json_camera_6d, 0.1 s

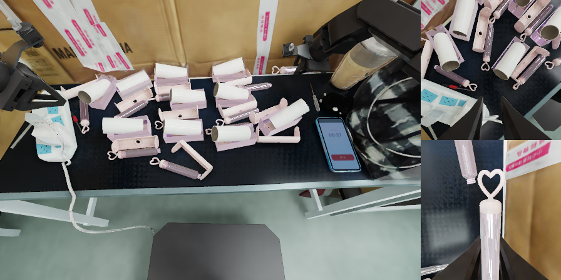R 277 -226 598, -18 15 97, -3 -99 14, 20. L -326 -88 396, 28 15 95, 76 57 -32, 22. Base. Camera 484, 0 -48 -88
{"right": {"position": [0.277, -0.226, 0.598], "rotation": [-0.982, 0.004, -0.186, -0.031, -0.989, 0.143], "gripper": 0.020}, "left": {"position": [-0.326, -0.088, 0.396], "rotation": [0.586, -0.809, -0.046, 0.760, 0.568, -0.316], "gripper": 0.022}, "base": [0.000, 0.000, 0.000]}

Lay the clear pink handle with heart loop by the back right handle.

{"right": {"position": [0.277, -0.223, 0.599], "rotation": [-0.982, 0.004, -0.187, -0.031, -0.989, 0.145], "gripper": 0.000}, "left": {"position": [-0.326, -0.088, 0.396], "rotation": [0.586, -0.809, -0.046, 0.760, 0.568, -0.317], "gripper": 0.021}, "base": [0.000, 0.000, 0.000]}
